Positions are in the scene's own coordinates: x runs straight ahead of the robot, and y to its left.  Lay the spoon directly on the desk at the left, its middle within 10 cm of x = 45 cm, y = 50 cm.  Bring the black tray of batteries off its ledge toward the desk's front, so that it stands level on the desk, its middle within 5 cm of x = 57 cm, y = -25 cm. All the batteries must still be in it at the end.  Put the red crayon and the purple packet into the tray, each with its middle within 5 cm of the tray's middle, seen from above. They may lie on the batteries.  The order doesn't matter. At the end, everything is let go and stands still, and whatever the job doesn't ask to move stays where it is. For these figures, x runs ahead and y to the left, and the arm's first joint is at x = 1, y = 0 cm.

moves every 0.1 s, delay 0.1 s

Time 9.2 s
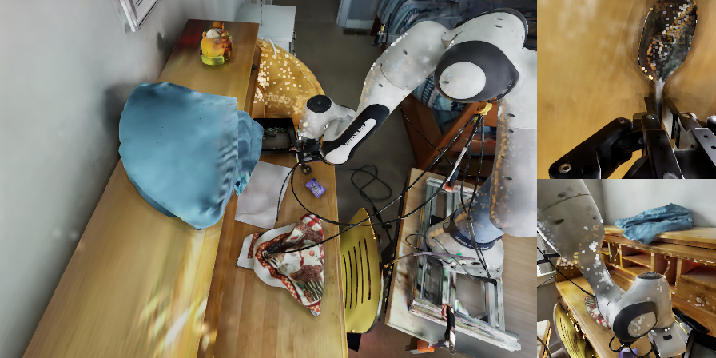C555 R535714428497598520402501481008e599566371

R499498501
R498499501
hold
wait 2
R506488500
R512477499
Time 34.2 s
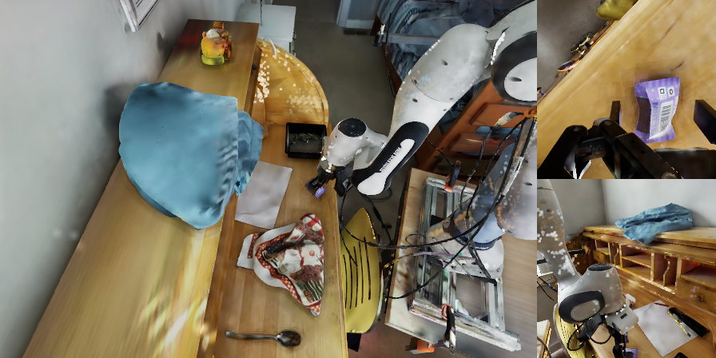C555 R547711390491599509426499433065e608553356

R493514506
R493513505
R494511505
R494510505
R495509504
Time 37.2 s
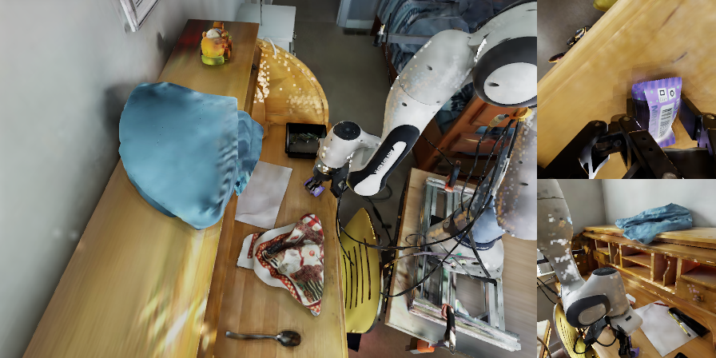C555 R543713391489599509429499429040e605556359

R503433546499470500490
R505443564500467499490
R503463575499466499490
R499480579497466499490
R493493578496467500490
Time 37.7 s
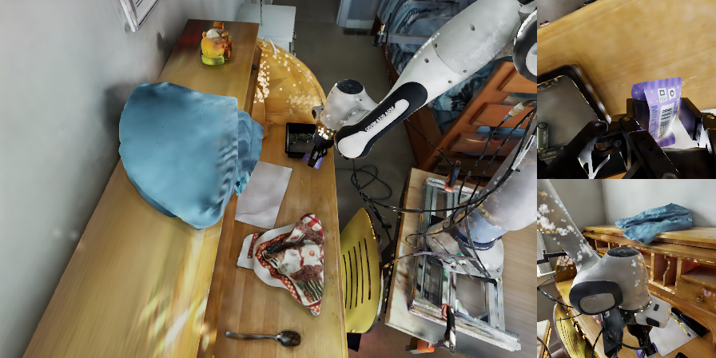C555 R542695413486599505458499409040e618551363

R488501576495468500490
R486518558495475501490
R485531542495482501490
R487540523496489501490
R490542511497492500490
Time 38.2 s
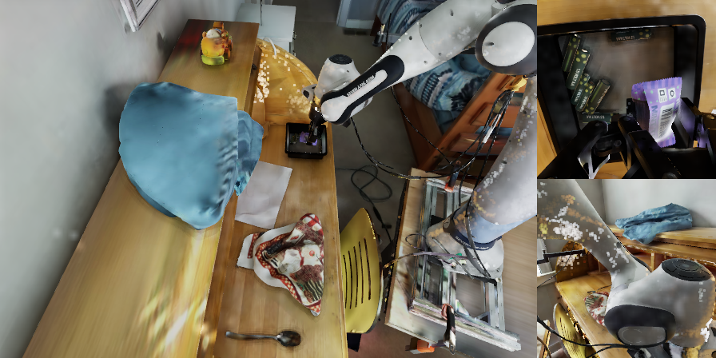C555 R541699438486599499486497401040e617560379

R493532506498494500490
R494522505499496501490
R494510505500496501490
R495503504501496501490
R495498504502497501490
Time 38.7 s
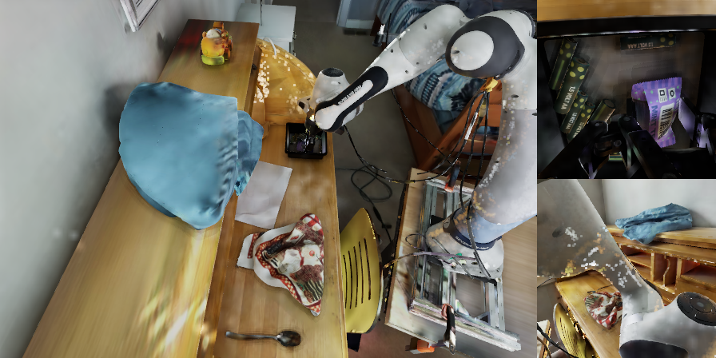C555 R540713439487599495489493401040e614569387

R496497503502497501490
R496495502501497501490
R497495502501497501490
R497495502501497501514
R497495501501497501510
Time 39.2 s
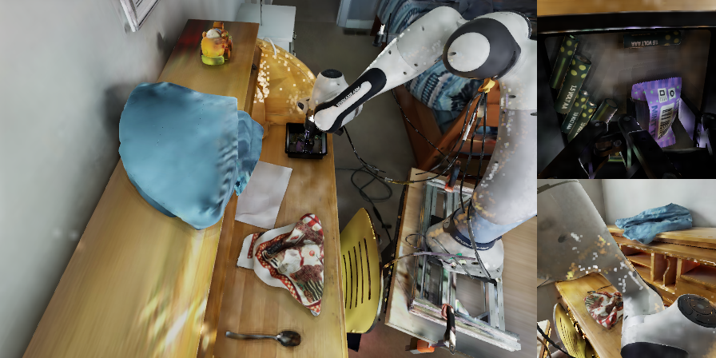C555 R539713440487599496489494401040e613570388

R498495501501497501510
R498495501501497501505
R499495501
R499496500
R500497499
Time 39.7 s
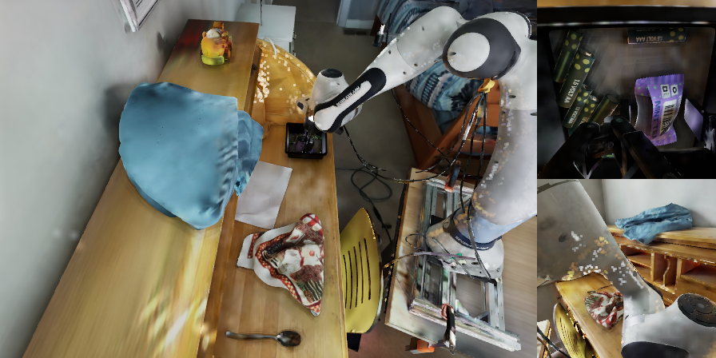C555 R538713440486599496492495400050e613570388

R500497499
R500497498
R500497498
R500497498
R500497498
R501498498
R501498498
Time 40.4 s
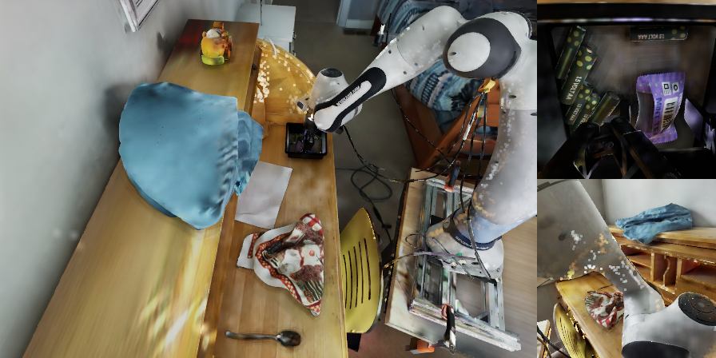C555 R538712441486599496492495400050e613570388

R501499498
R502500497
R502500497
R502500498
R502500499
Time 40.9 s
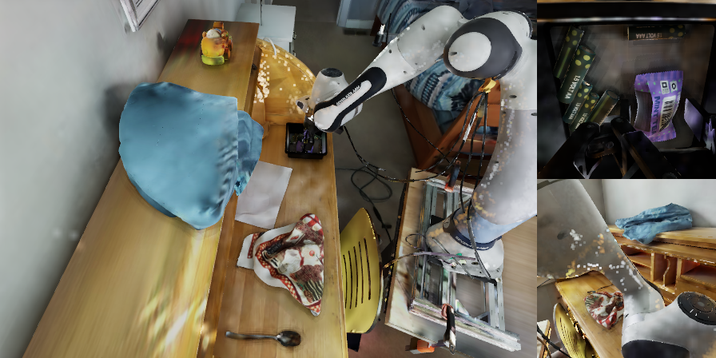C555 R538712440486599496492495400050e613570388

hold
hold
R502486500
R502473500
R498452490500501501500
R494437479500502502500
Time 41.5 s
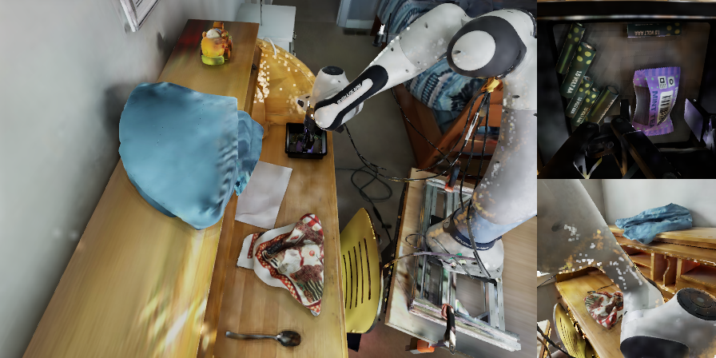C555 R538709440485599497492496400050e614567385

R481450458501504505500
R470468441502506507500
R461490429503508508500
R455503426504510510500
R451508426504511511500
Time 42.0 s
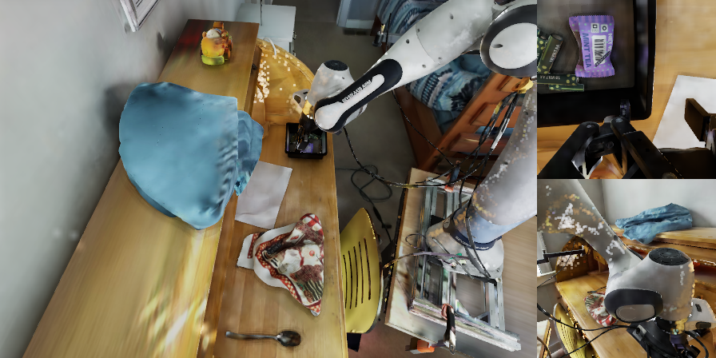C555 R526694423476597500488497401050e615558374

R450508429504511512500
R450507433504511512500
R450507435504511512500
R447508437504511512500
R443511437504511512500
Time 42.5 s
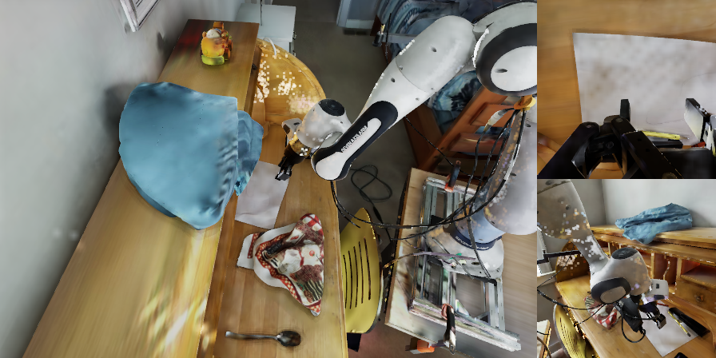C555 R508696394462592508478499402050e604558362

R439516446504510512500
R436521456505510513500
R433526472506509514500
R430531485506508515500
R435533496506507513500
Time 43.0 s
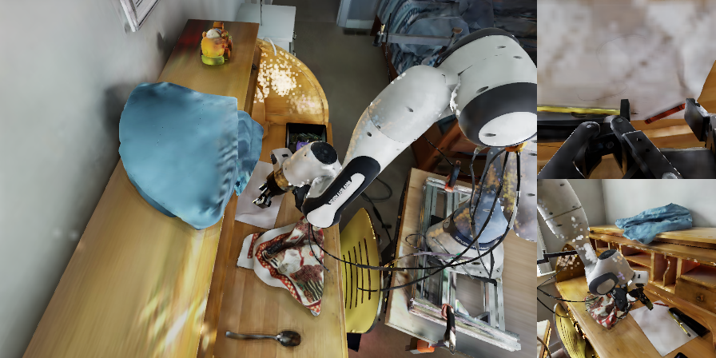C555 R489698372450585517468500405050e589565344

R439533503506506512500
R450527507505505510500
R458522506504504509500
R467517505502503507500
R473513504502502505500
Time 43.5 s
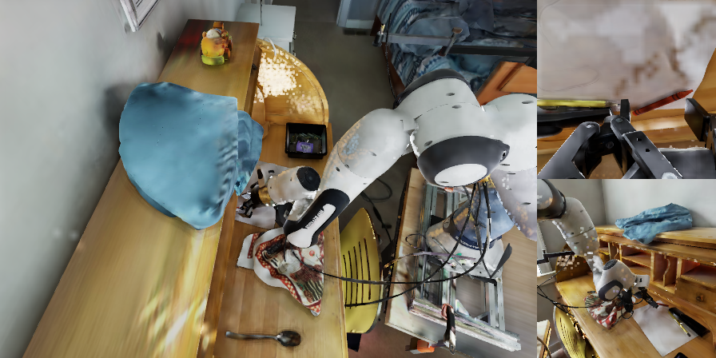C555 R474706371442578524463501407050e577578337

R478510503501501504500
R482509502501501504500
R485508500501501503500
R487508500501501503500
R489508500501501503500
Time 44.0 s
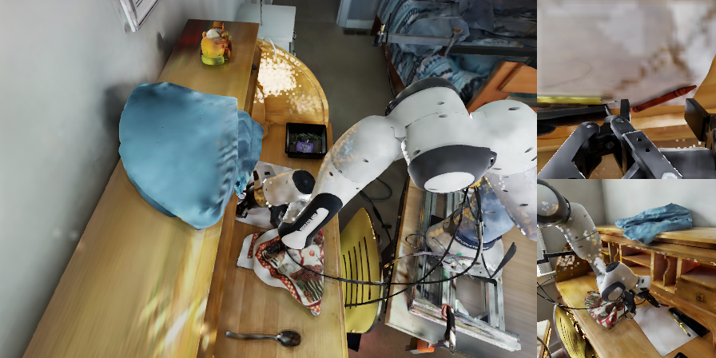C555 R470707371440576525462501407050e574582337

R489508500
R490508500
R491508500
R493506500
R496503500
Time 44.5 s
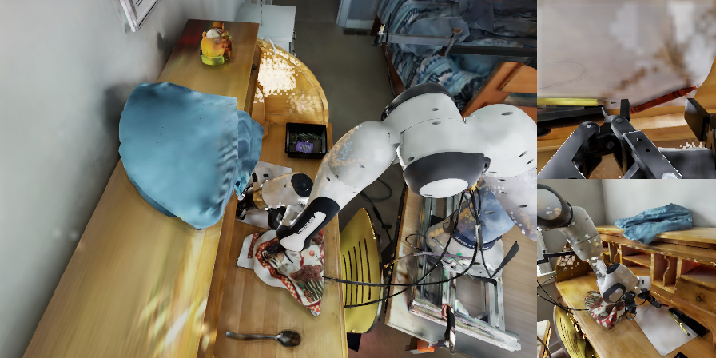C555 R468708371439575526461500408050e573584336

R498500501
R500498501
R501497500
R502498500
R502498499
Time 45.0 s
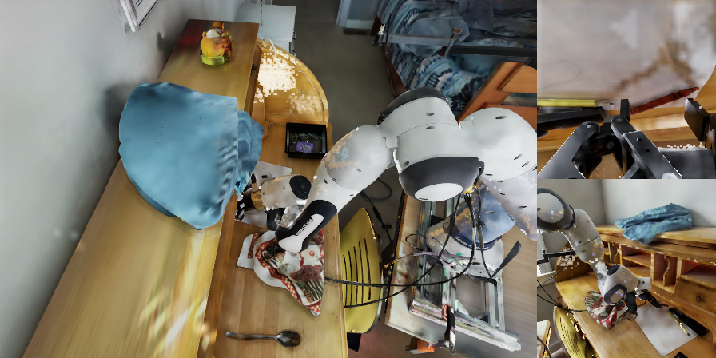C555 R467709371438574527461501408050e572586335

R502498499
R502498499
R502498499
R502498499
R502498499
R502499499
R503499499
R503500499
R503500499
R502500499
hold
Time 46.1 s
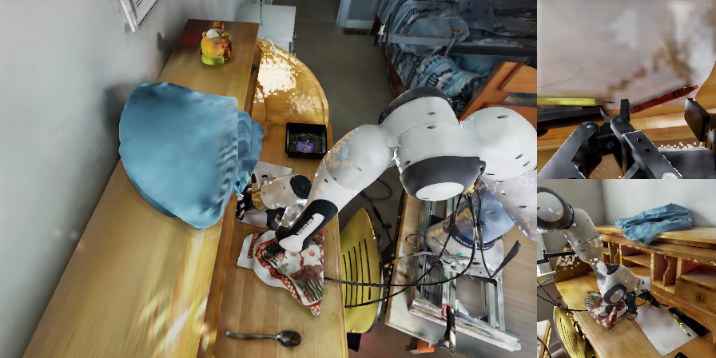C555 R467709371438574527461501408050e572586335

hold
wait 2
R491503500
R483505499
R477507499
R473510499
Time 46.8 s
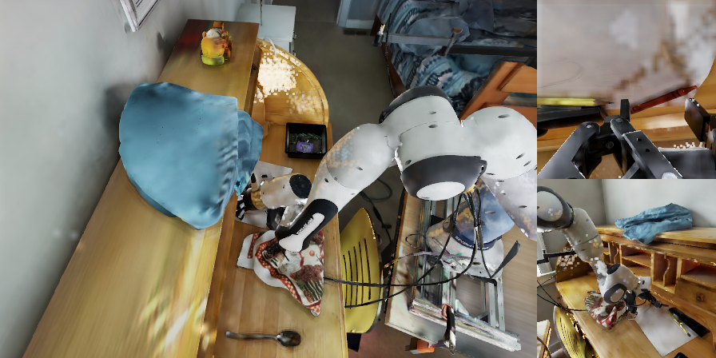C555 R467708371439575526461500408050e572586335

R476513501
R481517502
R485517503
R488516503
R489514503
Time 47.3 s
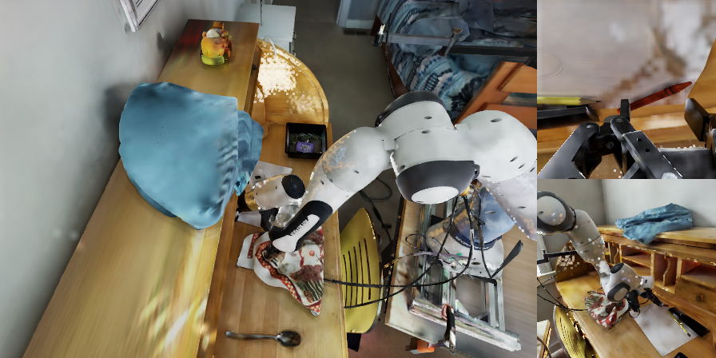C555 R463710370439575525462500407050e571588335

R489512503
R489511503
R490511503
R490510503
R491509503
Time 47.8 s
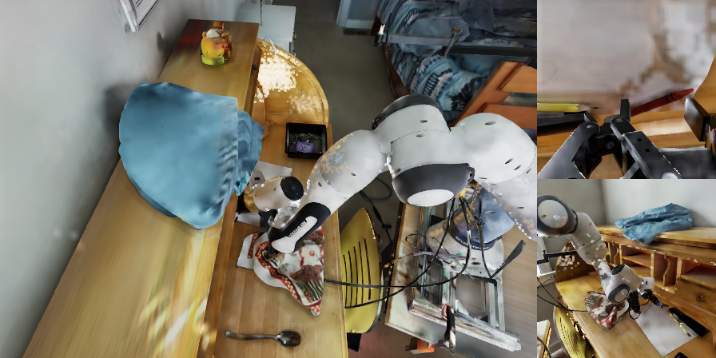C555 R462712370439575525462500407050e570590335

R491508503
R491507503
R491507503
R493507502
R495506501
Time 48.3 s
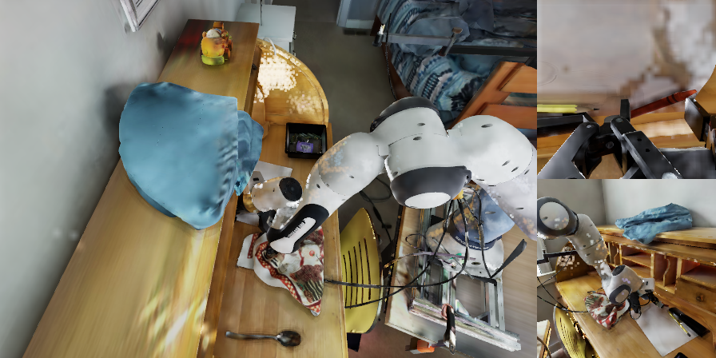C555 R461713371438575525462500408050e569592335

R498505500
R501505500
R502505500
R503505500
R503501500
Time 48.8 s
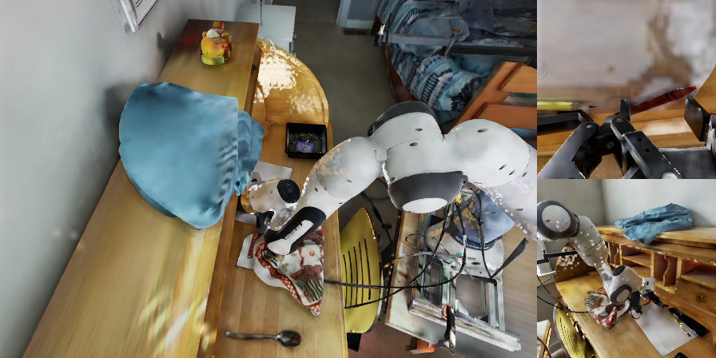C555 R459713371438574526461500408050e569593334

R504497500
R504496500499500499487
R504496500499500499487
R504497500499500499460
R506498500499500498462
R506498500499500498463
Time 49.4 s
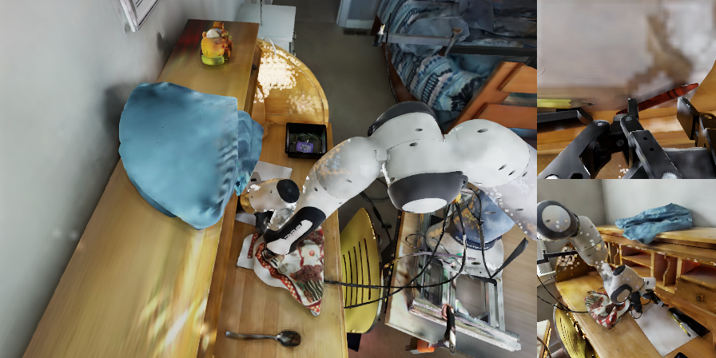C555 R458712371437573526461500408033e569593334

R506499500499500498471
R506499499499500498480
R506499498499500498489
R506499498499500498490
R506499499499500498490
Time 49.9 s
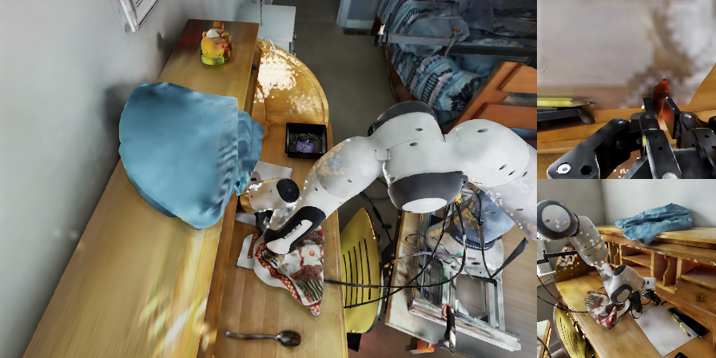C555 R458712371437573527461500408010e569593334

R506499499
R506499499
R505499499
R504499499
R502499499
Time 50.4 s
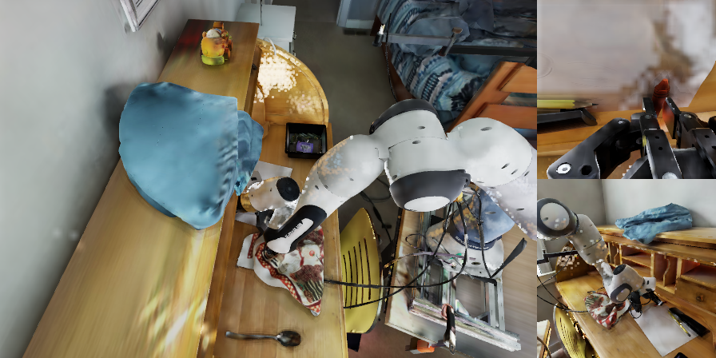C555 R459712371439575526461500408010e569592334

hold
R498499499
R498499499
R498499499
R498499499
R498499499
R498499499
R498499499
R498499499
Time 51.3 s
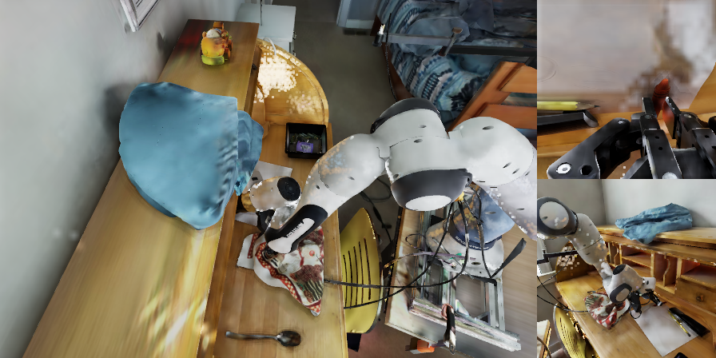C555 R460712371439575526461500408010e570591334

R498499500
R498499501
R498499501
R498499501
R498499501
R498499501
R498499501
R498499501
R498499501
R498499501
R498499501
R498499501
R499499501
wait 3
R508494501
R517487500
R531480500500499499490
R543474499498499496490
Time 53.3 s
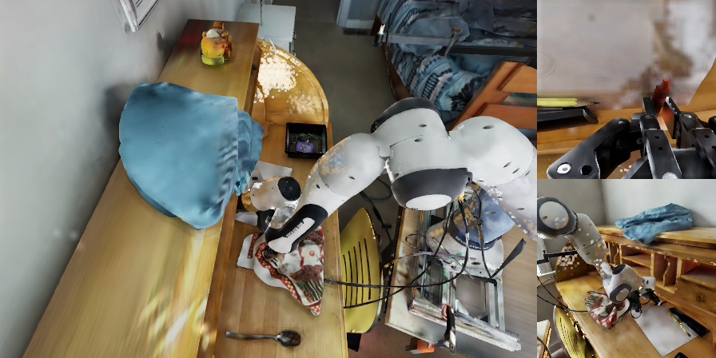C555 R461711371439574526461500408010e571590334

R562467501496497490490
R577461504494494485490
R588462516494493484490
R593463527494493485490
R590471542497493489490
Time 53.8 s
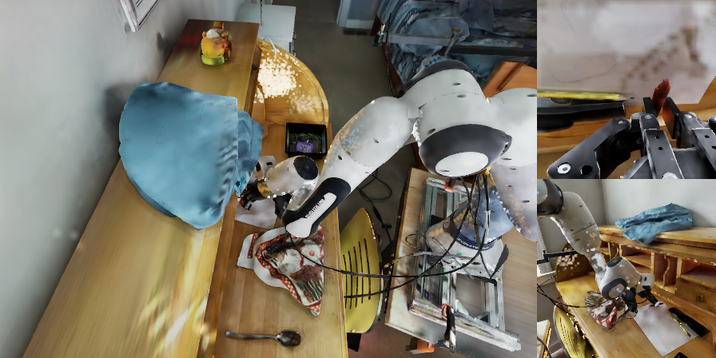C555 R478702377445581522465501406010e580574343

R584479552500493493490
R578486557501494496490
R572491558502494497490
R566491557503494499490
R562491557503494500490
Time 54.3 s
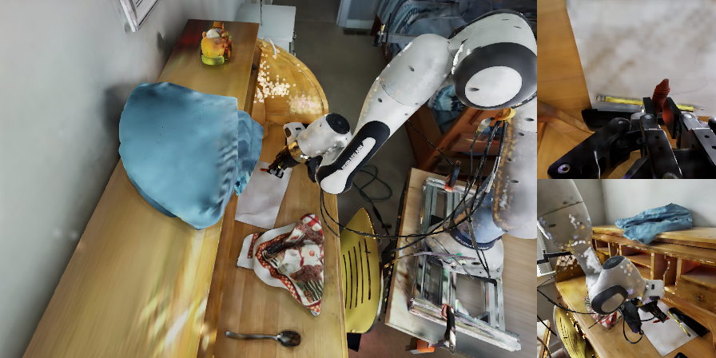C555 R504695402449584519472505404010e600562364

R560490556503494500490
R558490556503494500490
R558492556503494500490
R556495556502494499490
R548504551501494499490
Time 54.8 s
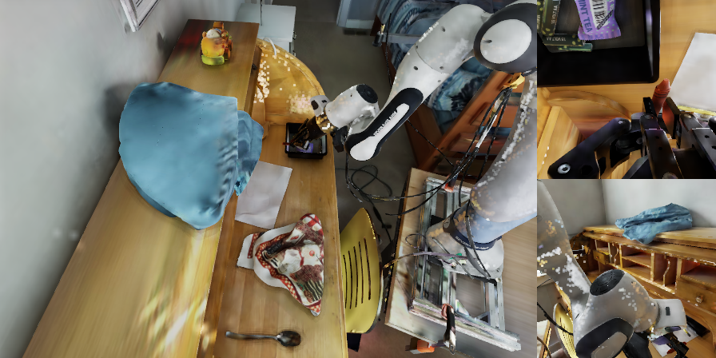C555 R526690429447582521478510403010e621561382

R538512548501495500490
R521529536499496500490
R507543524498497500490
R496548511497497500490
R492548505497497500490
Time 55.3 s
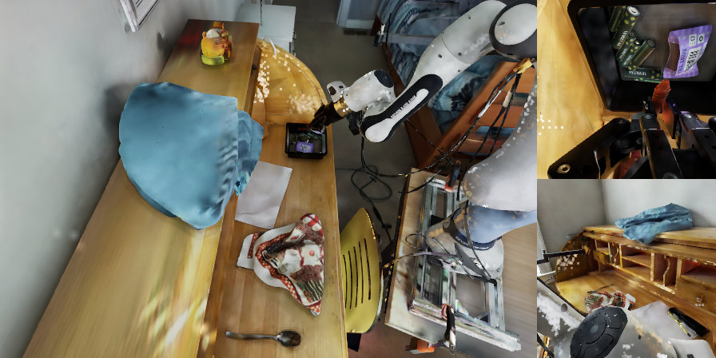C555 R540693449447582522481514403010e638567394

R492541500498498500490
R492534498
R493526496
R494520495
R496515495
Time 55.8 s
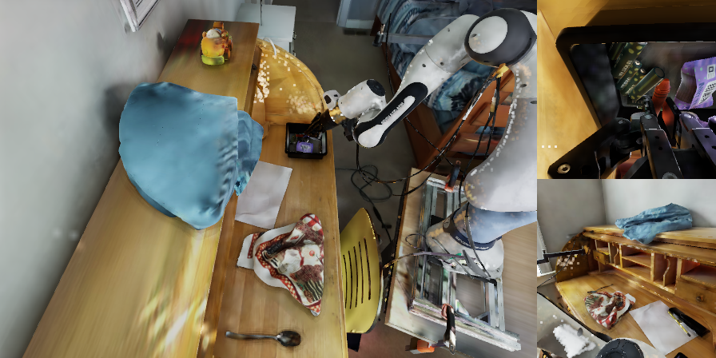C555 R539705451447582520482512402010e635576400

R497513495
R498511494
R498509494
R498508493499499500514
R498508493499499500513
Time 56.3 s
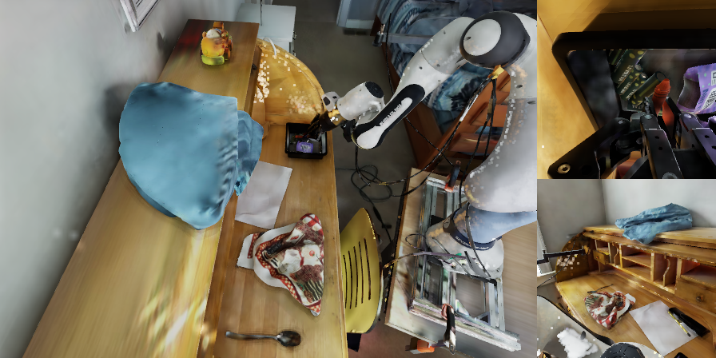C555 R539706451446582520482512402010e633577401

R498508493499499500513
R498507493
R498505495
R499503498
hold
